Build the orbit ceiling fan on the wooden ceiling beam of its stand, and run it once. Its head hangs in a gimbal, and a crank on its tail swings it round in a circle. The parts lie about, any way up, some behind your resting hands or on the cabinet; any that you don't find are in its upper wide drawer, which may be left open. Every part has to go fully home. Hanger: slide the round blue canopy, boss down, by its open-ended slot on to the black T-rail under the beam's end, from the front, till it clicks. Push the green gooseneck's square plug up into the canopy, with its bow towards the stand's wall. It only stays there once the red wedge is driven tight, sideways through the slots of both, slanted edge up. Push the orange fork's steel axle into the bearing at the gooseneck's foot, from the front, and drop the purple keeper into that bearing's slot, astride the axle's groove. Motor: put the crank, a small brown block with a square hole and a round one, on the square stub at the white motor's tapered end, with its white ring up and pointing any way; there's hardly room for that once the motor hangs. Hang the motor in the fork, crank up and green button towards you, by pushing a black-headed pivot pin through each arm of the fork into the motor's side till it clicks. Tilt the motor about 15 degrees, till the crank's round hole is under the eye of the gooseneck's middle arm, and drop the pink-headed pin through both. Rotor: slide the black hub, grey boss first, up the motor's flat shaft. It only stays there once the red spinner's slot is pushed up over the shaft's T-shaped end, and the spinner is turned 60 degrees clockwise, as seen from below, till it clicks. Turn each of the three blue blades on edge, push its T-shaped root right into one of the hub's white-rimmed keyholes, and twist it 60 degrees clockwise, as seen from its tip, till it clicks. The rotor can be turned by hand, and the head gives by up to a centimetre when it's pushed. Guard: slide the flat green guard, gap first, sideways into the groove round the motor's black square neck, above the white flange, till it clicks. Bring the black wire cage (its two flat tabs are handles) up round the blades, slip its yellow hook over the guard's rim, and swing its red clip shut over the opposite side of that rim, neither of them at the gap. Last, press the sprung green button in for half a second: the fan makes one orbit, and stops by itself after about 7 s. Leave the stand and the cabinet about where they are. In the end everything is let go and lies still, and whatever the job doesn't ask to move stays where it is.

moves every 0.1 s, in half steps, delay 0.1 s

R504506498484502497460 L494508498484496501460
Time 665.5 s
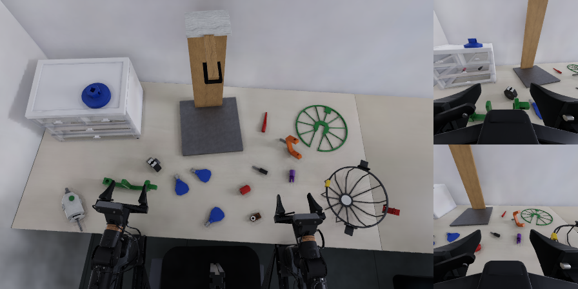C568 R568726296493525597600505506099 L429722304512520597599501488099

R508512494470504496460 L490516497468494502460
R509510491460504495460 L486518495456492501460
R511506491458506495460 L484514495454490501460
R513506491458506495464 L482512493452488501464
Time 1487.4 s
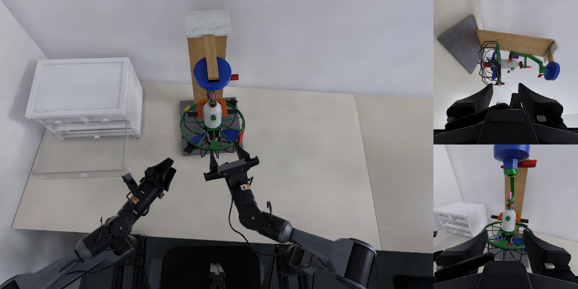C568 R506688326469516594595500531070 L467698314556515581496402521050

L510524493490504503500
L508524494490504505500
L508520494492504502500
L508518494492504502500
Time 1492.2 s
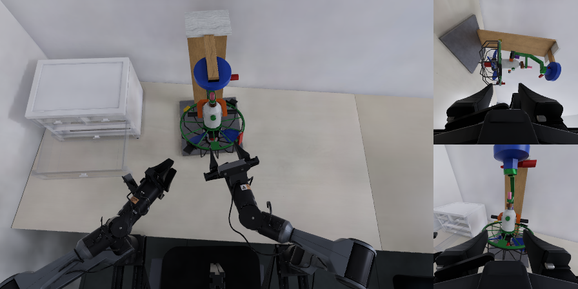C568 R506688326469516594595500531070 L467699314556516581496403522050

L508518496492504500500
L510518493492506500500
L510520493492506500500
L510520493492506500500
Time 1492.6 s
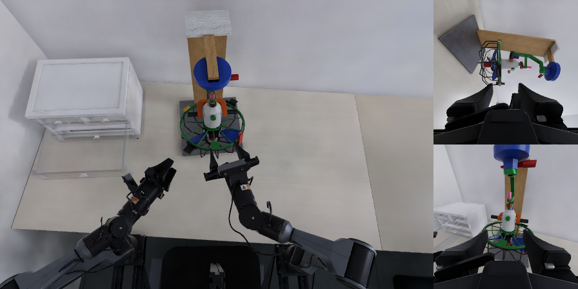C568 R506688326469516594595500531070 L467698314556516581496402521050

L512522493490506503500
L511524491490506503500
L511524491490506503500
L510522493490506501500
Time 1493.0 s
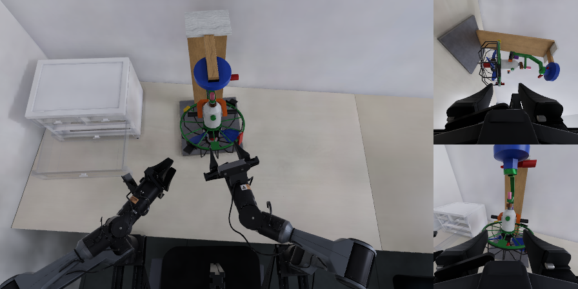C568 R506688326469516594595500531070 L467698314556516582495402522050

L512522493492506502500
L511522491490506503500
L511522491490506503500
L510520493492506502500
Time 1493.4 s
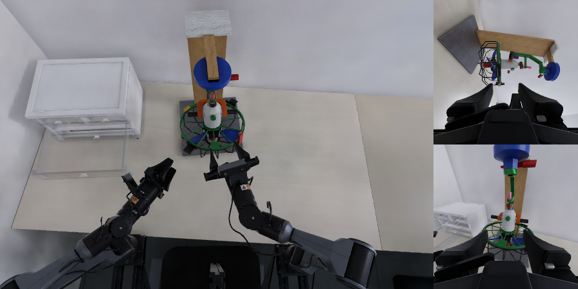C568 R506688326469516594595500531070 L467699314556516582496402522050

L512518493492506500500
L511518491492506500500
L511520491492506500500
L510520493492506502500
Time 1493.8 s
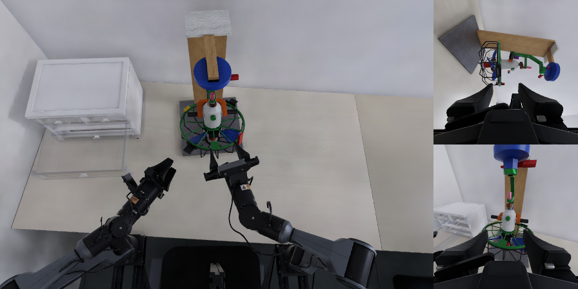C568 R506688326469516594595500531070 L467699314556516582496402522050

L512510497501510512540
L512500499509514523540
L512494501516516533534
L512494501516516539515
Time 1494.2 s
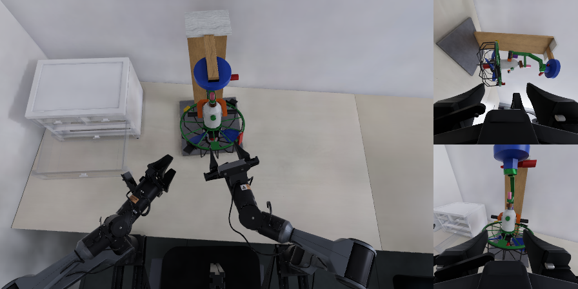C568 R506688326469516594595500531070 L467697314557515581503401516089

L508496501517516541505
L506500502517516543500
L504502502517516543500
L502502502517516543500
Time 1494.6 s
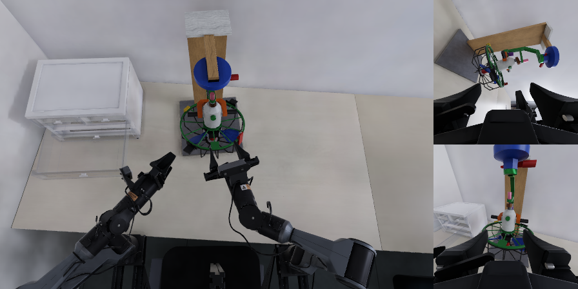C568 R506688326469516594595500531070 L467693316558516580525403501098

L498504502515516543500
L498506502515516543500
L494510502513516543500
L492512502511516543500
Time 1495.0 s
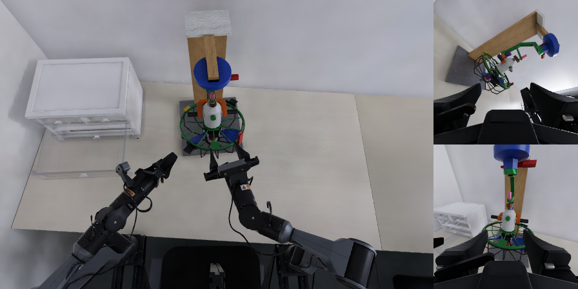C568 R506688326469516594595500531070 L464691317557520580550415486098

L488516501509514544500
L486518501505512544500
L478526501501508544500
L470530502499504546500
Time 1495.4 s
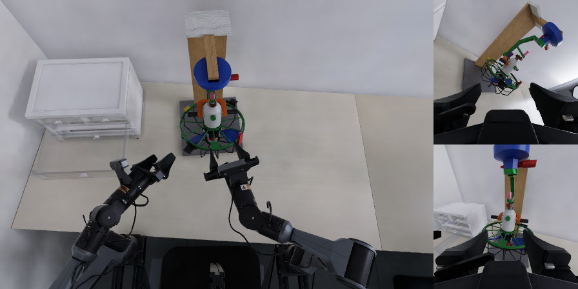C568 R506688326469516594595500531070 L460691319554527580569431477098

L460534502495502546500
L454536503493498547500
L448536503489496545500
L442538502487494545500
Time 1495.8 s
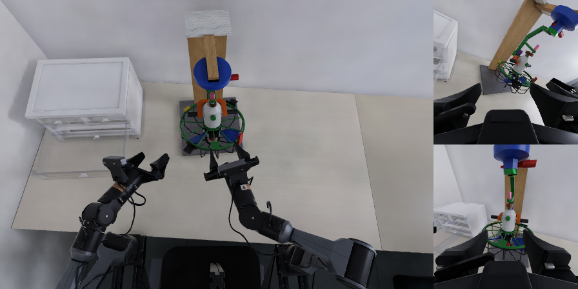C568 R506688326469516594595500531070 L453694320544537582584451477098

L434538500485490543500
L430536496483488543500
L428534495482486539500
L431530492482486533500
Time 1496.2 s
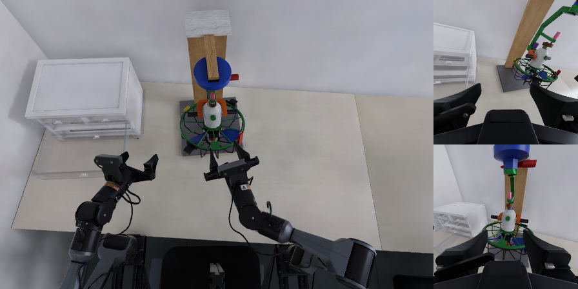C568 R506688326469516594595500531070 L440697321526550583596478484098

L443526492484488525500
L455524491483490519500
L463522490485492515500
L469518490487492513500
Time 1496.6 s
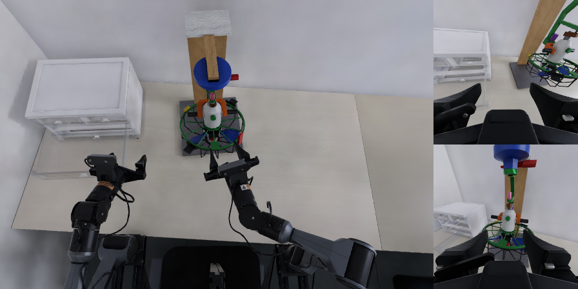C568 R506688326469516594595500531070 L431699321513555582599490491098

L475518490487494509500
L479518489486494507500
L481518491486494505500
L483516491488494505500
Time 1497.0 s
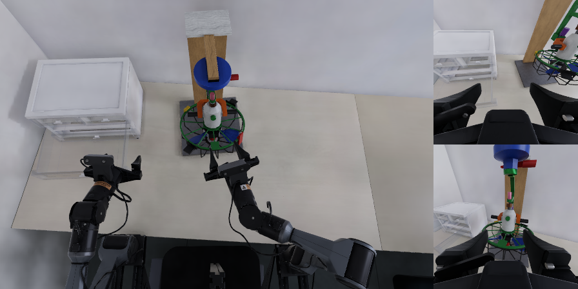C568 R506688326469516594595500531070 L428699320507557582600497493098

L481516491488494505500
L487518491488494503500
L492518493488496499500
L496516492490496497500
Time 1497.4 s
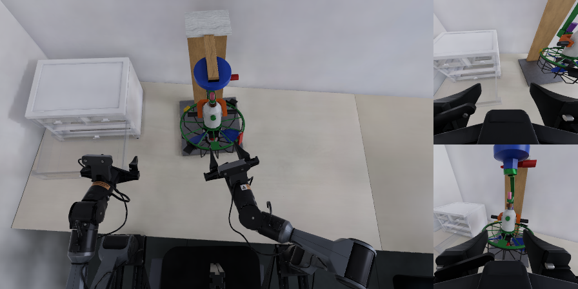C568 R506688326469516594595500531070 L425700320503558581600501495098

L500516494490498497500
L504516494490498495500
L504516494490498495500
L502516494490498495500
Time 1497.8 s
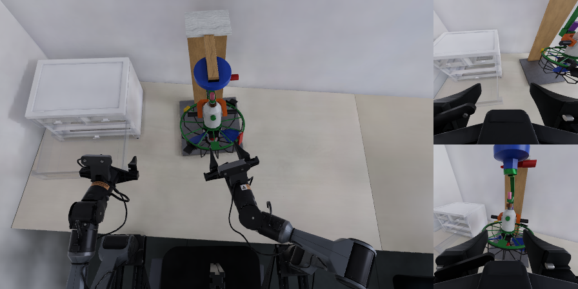C568 R506688326469516594595500531070 L425699320503558581600501496098

L502516494490498495500
L502516494490498495500
L504516494490498495500
L504516494490498495500
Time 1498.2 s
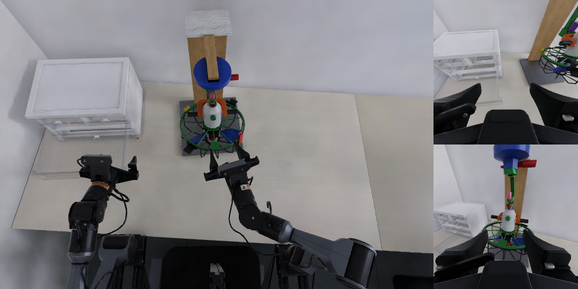C568 R506688326469516594595500531070 L425699320503558581600501496098

L504516494490498495500
L502516494490498495500
L504516494490498495500
L504516494490498495500
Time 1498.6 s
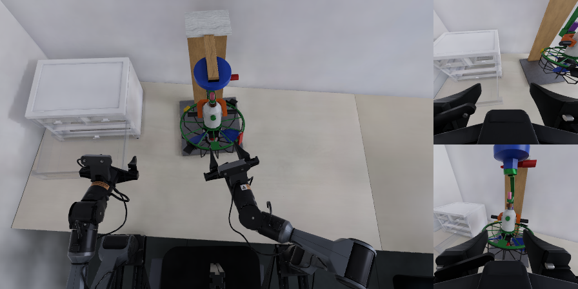C568 R506688326469516594595500531070 L425699320503558581600501496098

L502516494490498495500
L502516494490498495500
L504516494490498495500
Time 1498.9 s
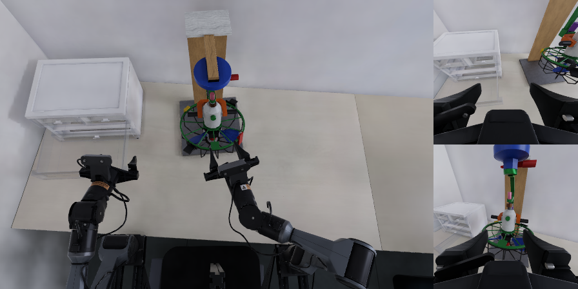C568 R506688326469516594595500531070 L425699320503558581600501496098

L504516494490498495500
L502516494490498495500
L504518494490498495500
L502518494490498497500
L502516494490498495500
L502516494490498495500
L504516494490498495500
L504516494490498495500
L504518494490498495500
L504518494490498495500
L504516494490498495500
L504518494490498495500
L502518494490498495500
L502518494490498495500
L502518494490498495500
L504518494490498495500
L504516494490498495500
L504518494490498495500
L502518494490498495500
L504518494490498495500
L504518494490498495500
L502518494490498495500
L502518494490498495500
L502518494490498497500
L504518494490498495500
L502518494490498495500
L502518494490498495500
L502518494490498495500
L504518494490498495500
done
